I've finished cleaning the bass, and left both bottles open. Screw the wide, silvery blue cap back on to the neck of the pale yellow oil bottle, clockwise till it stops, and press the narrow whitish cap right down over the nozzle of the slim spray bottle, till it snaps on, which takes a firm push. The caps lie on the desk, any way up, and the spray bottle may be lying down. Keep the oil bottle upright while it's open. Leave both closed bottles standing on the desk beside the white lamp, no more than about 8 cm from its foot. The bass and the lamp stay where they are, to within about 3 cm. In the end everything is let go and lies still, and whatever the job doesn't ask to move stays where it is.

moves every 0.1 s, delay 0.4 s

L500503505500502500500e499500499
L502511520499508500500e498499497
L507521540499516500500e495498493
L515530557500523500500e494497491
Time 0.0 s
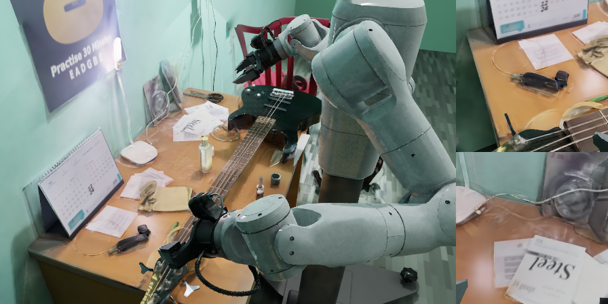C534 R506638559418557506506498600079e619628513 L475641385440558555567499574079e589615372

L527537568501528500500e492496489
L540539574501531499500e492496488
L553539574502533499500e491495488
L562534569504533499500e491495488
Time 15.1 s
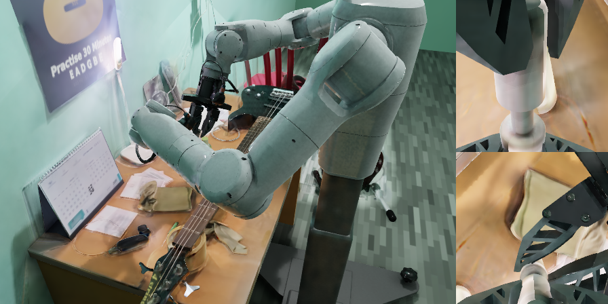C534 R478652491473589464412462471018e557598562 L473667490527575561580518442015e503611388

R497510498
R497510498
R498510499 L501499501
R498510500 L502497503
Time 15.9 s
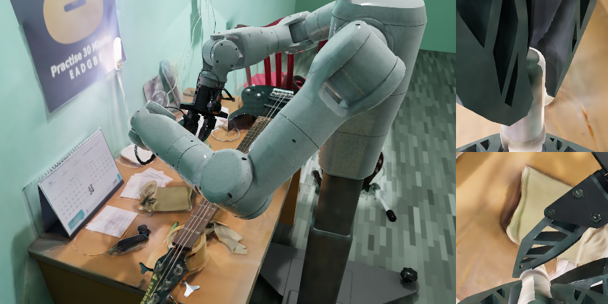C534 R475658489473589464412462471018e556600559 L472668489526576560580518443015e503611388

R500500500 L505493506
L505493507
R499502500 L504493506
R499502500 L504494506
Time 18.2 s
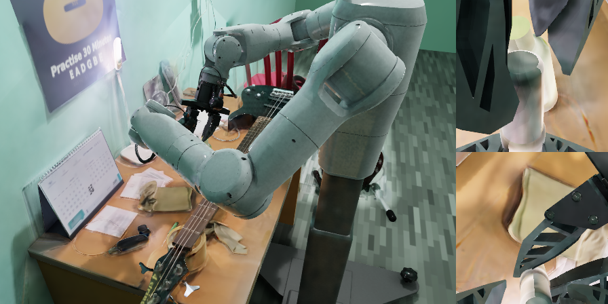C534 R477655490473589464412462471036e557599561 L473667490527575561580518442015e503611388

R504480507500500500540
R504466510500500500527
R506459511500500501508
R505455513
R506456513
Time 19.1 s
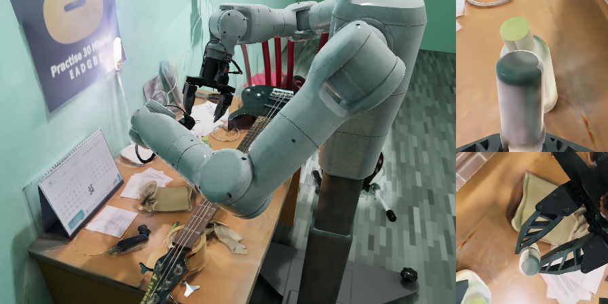C534 R481638496474589464412463471078e559592566 L473667490527575561580518442015e503611388

hold
hold
L499501504501499499490e499500502
L497503517505495495490e498501508
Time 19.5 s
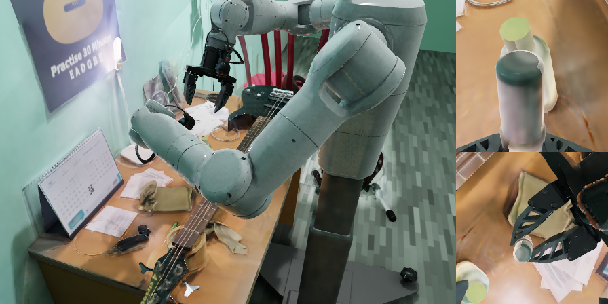C534 R481633497472589464412462472078e560589567 L473667490527575561580518442015e503611388

L491506530509489491490e497503515
L484510538511484489490e496503521
L475514540511480488490e495503525
L467518536509477488490e495502527
L460520528507475490490e495501526
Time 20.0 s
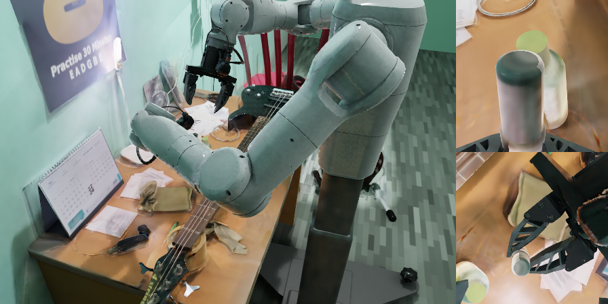C534 R481633497472589464412461471078e560589567 L473667494528571564582517446015e503612390

L459521518505477492490e496500523
L465518509503481494490e497499519
L476512503500488497490e498499511
L490505500499496500490e499499505
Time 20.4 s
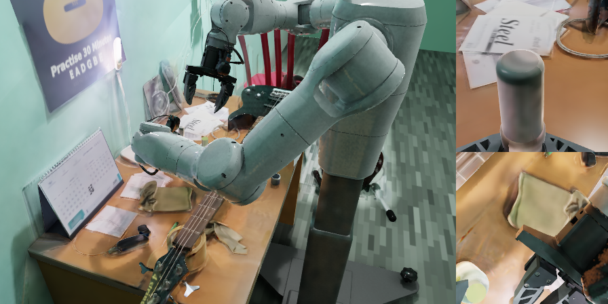C534 R481633497472589464412461471078e560589567 L461672513514553584598507480015e501613401

L497500500
hold
hold
L499500499
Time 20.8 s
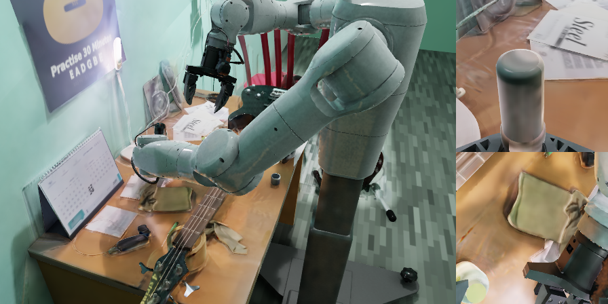C534 R481633497472589464412461471078e560589567 L450678517498549587600499503015e500613407

L499500499
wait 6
L499502500
L499503500
L501504500
L502503501
L502504501
L502505501
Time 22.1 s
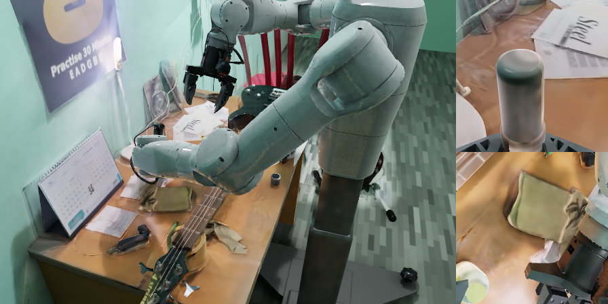C534 R481633497472589464412461471078e560589567 L449679517497549587600500503015e500613408

L502505501
L503505501
L503505501
L503504501
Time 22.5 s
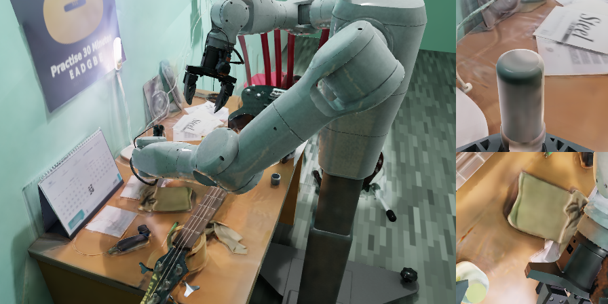C534 R481633497472589464412461471078e560589567 L448680517497549587600500503015e500613408

L502505500
L500500500
L500500500500500500490
hold
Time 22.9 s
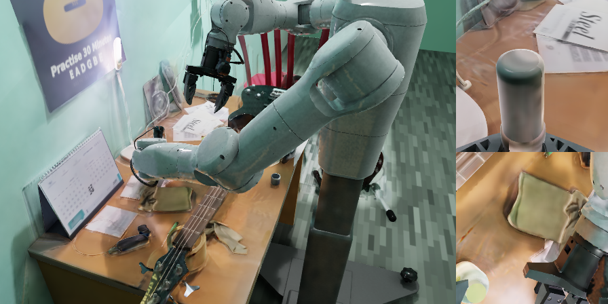C534 R481633497472589464412461471078e560589567 L448681517497549587600501503015e500613409

hold
L501501499500500500534
L501501499500500500534
L500501500500500500525
